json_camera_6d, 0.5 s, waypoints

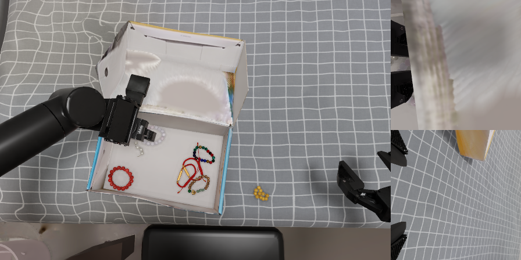R 387 58 651, -15 -65 74, 97 -25 -2, 82. L -166 14 838, 1 14 99, 97 25 -5, 21. Camera 856, -5 -20 -98
{"right": {"position": [0.387, 0.058, 0.651], "rotation": [-0.194, -0.718, -0.669, 0.969, -0.247, -0.015], "gripper": 0.082}, "left": {"position": [-0.166, 0.014, 0.838], "rotation": [0.255, -0.957, 0.138, 0.967, 0.251, -0.046], "gripper": 0.021}}

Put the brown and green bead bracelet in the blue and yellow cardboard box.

{"right": {"position": [0.387, 0.058, 0.651], "rotation": [-0.194, -0.718, -0.669, 0.969, -0.247, -0.015], "gripper": 0.082}, "left": {"position": [-0.163, 0.014, 0.806], "rotation": [0.278, -0.951, 0.139, 0.961, 0.273, -0.048], "gripper": 0.022}}
